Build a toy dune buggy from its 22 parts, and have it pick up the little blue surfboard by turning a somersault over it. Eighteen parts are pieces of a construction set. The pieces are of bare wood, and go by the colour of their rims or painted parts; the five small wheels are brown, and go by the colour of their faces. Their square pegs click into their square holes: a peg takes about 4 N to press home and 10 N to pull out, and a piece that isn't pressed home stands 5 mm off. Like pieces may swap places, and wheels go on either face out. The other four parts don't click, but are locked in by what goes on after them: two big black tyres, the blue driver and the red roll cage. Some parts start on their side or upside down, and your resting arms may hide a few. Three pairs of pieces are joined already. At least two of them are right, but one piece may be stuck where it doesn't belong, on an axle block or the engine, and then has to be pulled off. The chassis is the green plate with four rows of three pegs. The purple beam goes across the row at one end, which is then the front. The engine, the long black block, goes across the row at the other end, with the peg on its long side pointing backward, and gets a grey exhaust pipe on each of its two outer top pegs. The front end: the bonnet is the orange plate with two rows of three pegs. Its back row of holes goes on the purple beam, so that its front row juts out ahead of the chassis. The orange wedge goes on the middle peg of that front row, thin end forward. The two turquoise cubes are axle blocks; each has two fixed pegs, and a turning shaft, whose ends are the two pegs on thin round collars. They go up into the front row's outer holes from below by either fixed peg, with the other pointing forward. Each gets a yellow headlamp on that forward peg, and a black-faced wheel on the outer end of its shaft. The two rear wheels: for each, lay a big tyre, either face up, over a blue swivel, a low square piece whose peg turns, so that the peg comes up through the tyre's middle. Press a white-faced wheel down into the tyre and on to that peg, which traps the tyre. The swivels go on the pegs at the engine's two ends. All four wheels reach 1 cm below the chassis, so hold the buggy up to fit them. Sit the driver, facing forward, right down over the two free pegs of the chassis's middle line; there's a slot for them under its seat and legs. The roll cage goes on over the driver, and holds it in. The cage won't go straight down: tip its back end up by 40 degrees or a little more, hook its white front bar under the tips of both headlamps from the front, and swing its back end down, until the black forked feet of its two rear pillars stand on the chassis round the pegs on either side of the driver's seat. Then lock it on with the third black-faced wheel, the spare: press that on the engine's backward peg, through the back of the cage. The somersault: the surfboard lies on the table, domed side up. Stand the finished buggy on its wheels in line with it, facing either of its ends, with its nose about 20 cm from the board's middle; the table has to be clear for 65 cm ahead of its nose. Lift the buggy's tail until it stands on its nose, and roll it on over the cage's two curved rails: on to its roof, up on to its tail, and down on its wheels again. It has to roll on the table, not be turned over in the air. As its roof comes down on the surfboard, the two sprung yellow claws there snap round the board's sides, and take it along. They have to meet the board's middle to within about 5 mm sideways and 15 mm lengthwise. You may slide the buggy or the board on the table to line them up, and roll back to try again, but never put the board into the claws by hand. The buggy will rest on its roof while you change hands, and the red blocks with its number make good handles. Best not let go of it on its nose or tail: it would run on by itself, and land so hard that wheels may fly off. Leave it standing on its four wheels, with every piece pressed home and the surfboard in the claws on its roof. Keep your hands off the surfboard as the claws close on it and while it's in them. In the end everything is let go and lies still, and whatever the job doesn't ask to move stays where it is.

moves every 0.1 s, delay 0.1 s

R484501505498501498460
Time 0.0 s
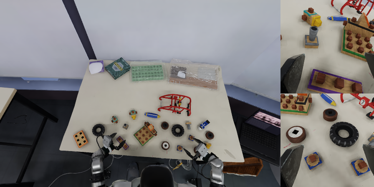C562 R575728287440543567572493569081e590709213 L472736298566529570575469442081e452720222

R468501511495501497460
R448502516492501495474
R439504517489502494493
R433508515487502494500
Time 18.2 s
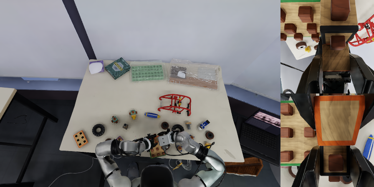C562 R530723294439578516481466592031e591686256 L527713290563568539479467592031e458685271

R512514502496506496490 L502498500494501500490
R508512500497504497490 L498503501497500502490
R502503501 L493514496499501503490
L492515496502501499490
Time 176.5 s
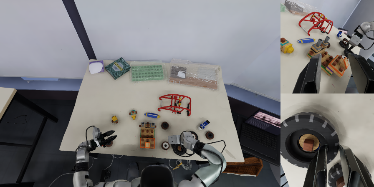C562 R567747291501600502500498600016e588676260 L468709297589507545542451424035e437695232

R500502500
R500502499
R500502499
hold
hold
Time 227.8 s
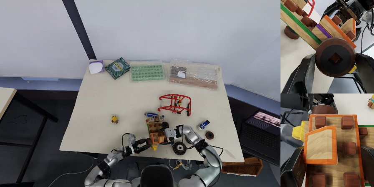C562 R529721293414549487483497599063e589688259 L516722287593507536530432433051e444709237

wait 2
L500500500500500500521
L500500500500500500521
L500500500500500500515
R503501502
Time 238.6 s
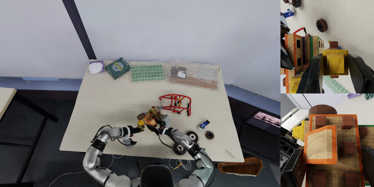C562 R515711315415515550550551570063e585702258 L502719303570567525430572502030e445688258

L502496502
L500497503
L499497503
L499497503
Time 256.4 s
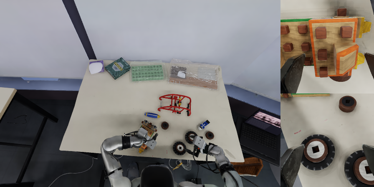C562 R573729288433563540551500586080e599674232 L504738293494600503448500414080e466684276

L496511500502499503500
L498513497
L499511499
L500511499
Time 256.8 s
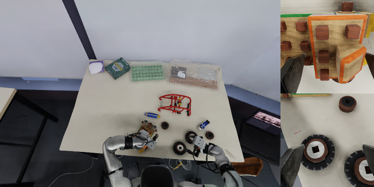C562 R573729288433563540551500586080e599674232 L503741293492600505449500414080e468683276

L500510500
L500508501
L500505501
L500503500
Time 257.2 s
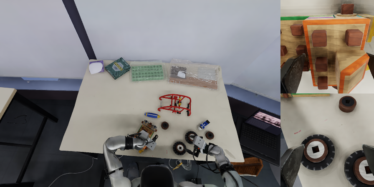C562 R573729288433563540551500586080e599674232 L503743292492600504449500414080e468684277

L501502500
L500502500
hold
hold
hold
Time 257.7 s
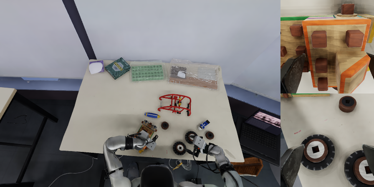C562 R573729288434563540551500586080e599674232 L503744292492600505449500414080e468685277

hold
hold
R489502512496501494500
R477505525492501488500
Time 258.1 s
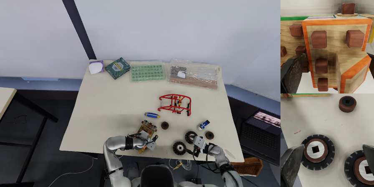C562 R573728289434564540552500585080e598675234 L503744293491600505449500414080e468685277

R465511536487502480500
R463517539483504475500
R464519541482505471500
R469522541481507469500
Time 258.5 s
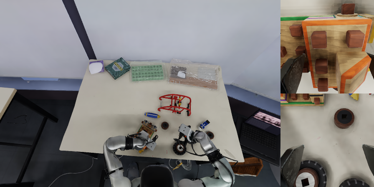C562 R554729306448581529550501587080e592683251 L503744292491600505449500414080e468685277

R480522535483508472500
R487520530486507475500
R498519520492506482500
R501519513496504488500
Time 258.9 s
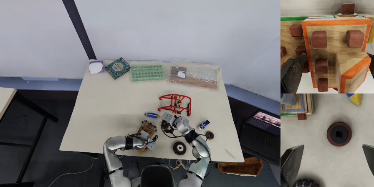C562 R546735316470594516555503584080e576684271 L503744292491600505449500414080e468685277

R505511507499502493500
R501503505501499496500
R501498504502499497500
R499496504502498498500
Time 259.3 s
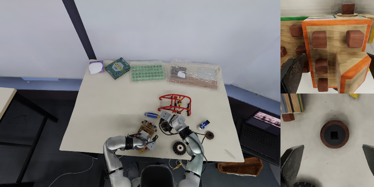C562 R547739318477596513558503581080e569685274 L503744292491600505449500414080e468685277

R499497503502499498500
R499497503502498498500
R499497503502498498500
R499497502
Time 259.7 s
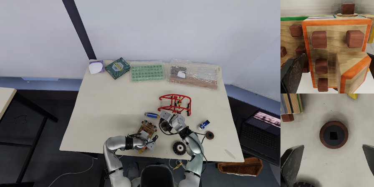C562 R547739318478596514558502581080e569685274 L503744292491600505449500414080e468685277

hold
hold
hold
hold
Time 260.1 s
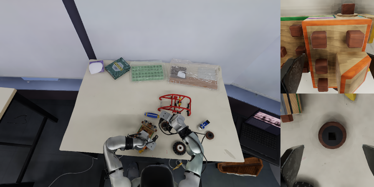C562 R547738319478597515557500582080e569685274 L503744292491600505449500414080e468685277

R499508501
R498516502
R499515502
R501514502501502500500
R501514502
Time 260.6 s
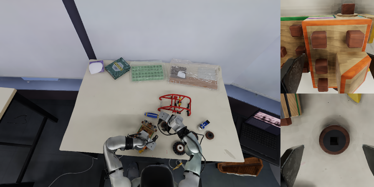C562 R546743319479597515557500582080e567687274 L503744292491600505449500414080e468685277

R499515501
R499509502
R500508501
R500508501
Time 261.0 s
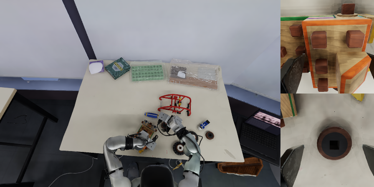C562 R546746320479597515557500582080e566689274 L503744292492600505449500414080e468685277

R500510500
R500509501
R501510501
R501508501
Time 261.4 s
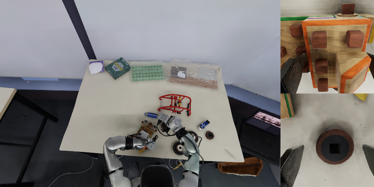C562 R545749320478596515557500582080e565691274 L503744292492600505449500414080e468685277

R502506500
R502503499
R501503499
R502502499
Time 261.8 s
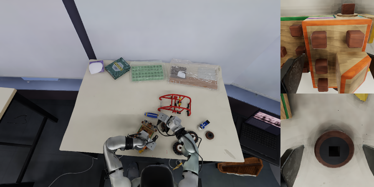C562 R545750320478596516557499582080e565691274 L503744292492600505449500414080e468685277

R502502499
R501502499
hold
hold
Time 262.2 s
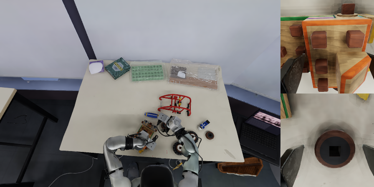C562 R545750320478596515558500582080e565692274 L503744292492600505449500414080e468685277

hold
hold
R500500500500500500460 L500500500500500501470
R500500500500500500460 L500500500500500501470
R500500500500500500472 L500500500500500500482
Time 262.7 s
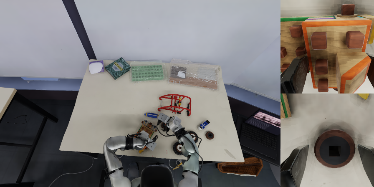C562 R545750320478596515557500582059e565692274 L503744292491600505448500414066e468685277

R500500500500500500488 L500500500500499500488
R500500500500500500488 L500500500500499500488
R500500500500500500488 L499500500500500500488
R500484500501499502490 L500486500
R499468500502499504490 L500471500
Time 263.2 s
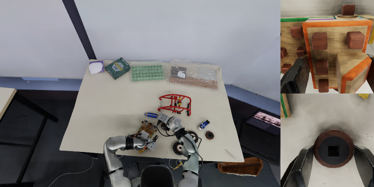C562 R546750320479596516558499582051e568691273 L503743293491599505449500414063e468684276

R496464494509495514490 L504462505500496491490
R489469488514491524490 L511462508499494481490
R486476480519489530490 L518467516499492475490
R477476476521487533490 L526470522500493474490
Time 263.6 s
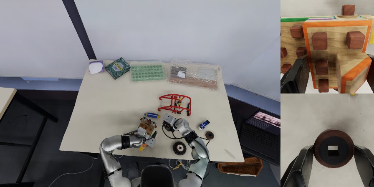C562 R549743317465591524556500583051e579690267 L504733295502600504454504411063e465681275

R476475474523487534490 L525474524501494477490
R477472475525487534490 L521476524502494480490
R479471475525488534490 L517481518502496485490
R483471475525488534490 L514484515503497488490
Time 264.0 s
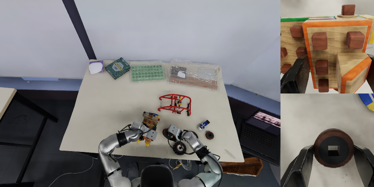C562 R544741305433566534545499589051e592697250 L511727301525597502464511407063e463682274

R486472475525489533490e502527465 L510489509503499492490
R490474475526489532490e495532470 L507492505502500495490
R492477480523491527490 L505494503502501497490
R495480486519493521490 L505494503502501497490
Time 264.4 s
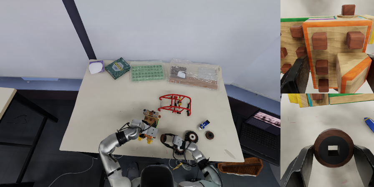C562 R538735294409520536534489593051e592707238 L513725303531595504467514407063e463682274

R494484492512496514490 L504494503502501497490
R493486495508498509490 L504494502502500497490e500493500
R492491499504499505490 L503495502e500493500
R491496500 L501498501
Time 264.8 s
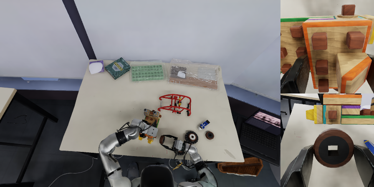C562 R536731293406505534532482593051e589711237 L514724304533594505468516407063e463682274

R493499500
R497500499
hold
hold
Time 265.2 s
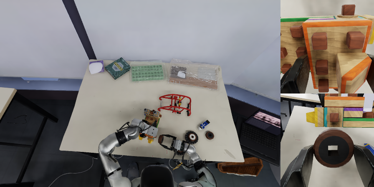C562 R534731293406504534532482593051e589712237 L514724304533594505467516407063e463681274

hold
hold
hold
hold
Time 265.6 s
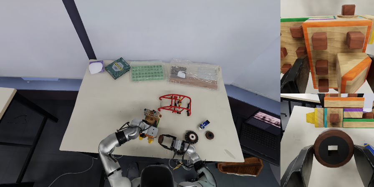C562 R534730293406504533532482593051e589712237 L514724304533594505467516407063e463681274

hold
hold
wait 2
R494481501
R488463502500500499490
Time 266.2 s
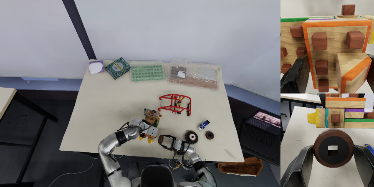C562 R534729293406504534533482593051e589711237 L514724304533594505467516407063e463681274

R486469501
R488484502
R493497503
R496500502
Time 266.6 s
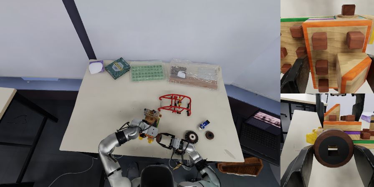C562 R530722294406505534532481593051e592708238 L514724304533594505467516407063e463681274

R498500500
hold
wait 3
R498501500
R497501500
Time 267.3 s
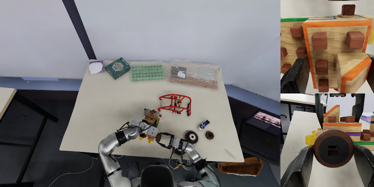C562 R529722294406504534532482593051e591708238 L514724304533594505467516407063e463681274

R497501501
R497501500
R497500501
R497501501
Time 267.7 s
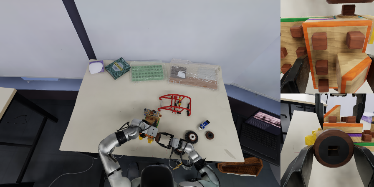C562 R528722294406504534532482593051e591709239 L514724304533594505467516407063e463681274

R497501501497501502490
R498501501493503503490
R498501500501500500490
R498501500510497497490
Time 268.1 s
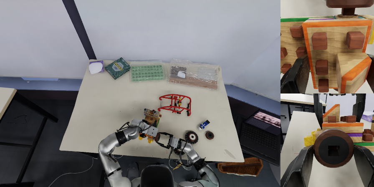C562 R528722294406504535534485593051e590709239 L514724304533594505467516407063e463681274

R498501500505498498490
R499501500495501502490
R499501500494502502490
R499500500498500501490
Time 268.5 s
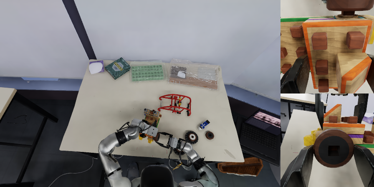C562 R527722295406504534533482593051e590709239 L514724304533594505467516407063e463681274

hold
hold
hold
hold
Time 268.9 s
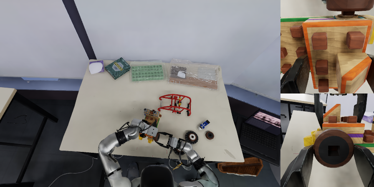C562 R527722295406505534533482593051e590710240 L514724304533594505468516407063e463681274

R496502500 L503499498500502500490
R493503501 L505498496499503499490
R493503500 L508498495499504498490
R495503499 L510497494499505498490
R497502498 L511496493499505497490
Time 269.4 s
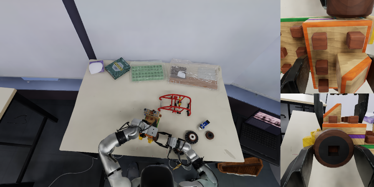C562 R526723295406504534533481593051e589710240 L514724304533594505467516407063e463681274

R496503498 L512496492499506497490
R496502498 L512496492499506497490
R496503498 L512496492499506497490
R497502498 L509497494499504498490
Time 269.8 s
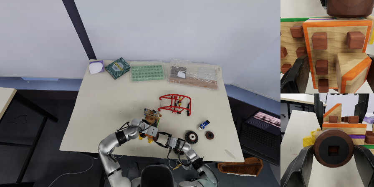C562 R526723295406504534533481592051e589710240 L514724304533594505468516407063e463681274

R497501498 L507498496499503498490
R498501499 L504498497499502499490
R498500499 L502499498500501500490
R499500499 L500500500500500500490
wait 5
R499500500500500500521
R499500500500500500521
R500499500501500500514
hold
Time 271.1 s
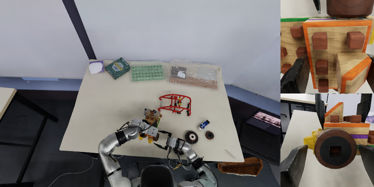C562 R525723295406505533532482593070e589710240 L514723304534594505467517407063e463681274

hold
hold
hold
R501483500500500498500
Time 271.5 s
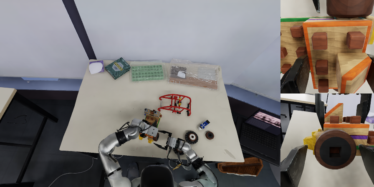C562 R525723295406504533532481593070e590709240 L514723304534594505467517407063e463681274

R501466500500499495500
R515469502498496484500
R527483503497494474500
R543502505496494467500
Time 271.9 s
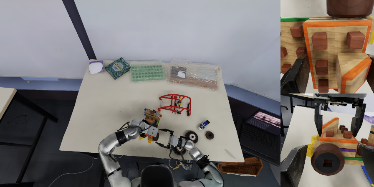C562 R529715295406518530526476594070e594701242 L514723304534594505467517407063e463681274

R550510506496494466500
R555515508496494466500
R559518509497494464500
R561520508496494463500
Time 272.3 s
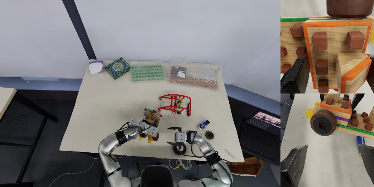C562 R547717296421559518502474596070e597687244 L514723304534594505467517407063e463681274

R563520508497495463500
R564520508497495463500
R564520507497495462500
R564518508497495462500
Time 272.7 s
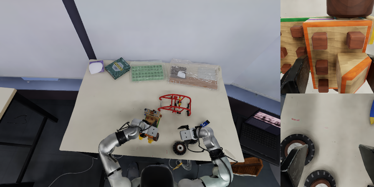C562 R564722297448585510484479597070e596684248 L514723304534594505467517407063e463681274

R563518507497494462500
R554516505497495468500
R545515503498496472500
R529516502499498481500
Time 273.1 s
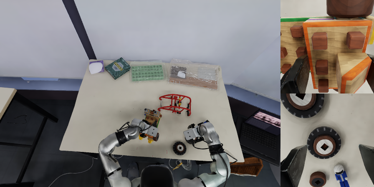C562 R584729299489599503468494595070e594682252 L514723304534594505467517407063e463681274

R518516502499499488500e498496504
R509511502500501495500e498495503
R507506499499502497500
R505502498499503500500
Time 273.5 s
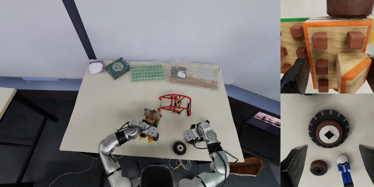C562 R588733299500600502465499594070e593682253 L514723304534594505467517407063e463681274

R503499500
R503498501
R503498502
R503498502
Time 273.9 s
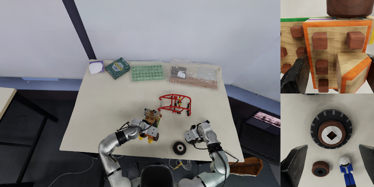C562 R588733299500600501466499594070e593682253 L514723304534594505467517407063e463681274

R501499501
hold
hold
R500508500500500500491
R500517500499499501491
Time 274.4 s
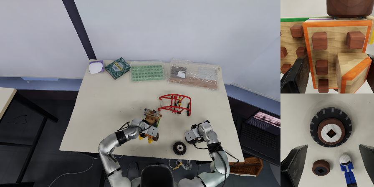C562 R589733299500600502467498594067e593682253 L514723304534594505467517407063e463681274

R500515500499499501494
R502515500
R503514499
R502516499499499499500
